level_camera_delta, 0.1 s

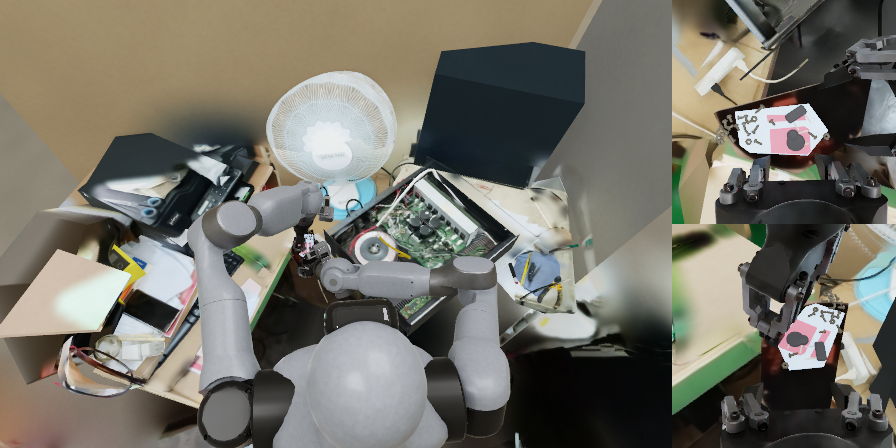R -98 1268 622, -32 78 53, 87 3 49, 70. L -138 1244 670, -16 99 0, 0 0 -100, 48. Camera 1257, 0 85 52, 100 1 0

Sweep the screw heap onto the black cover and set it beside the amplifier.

R500500500500500500485 L500481510502490498499
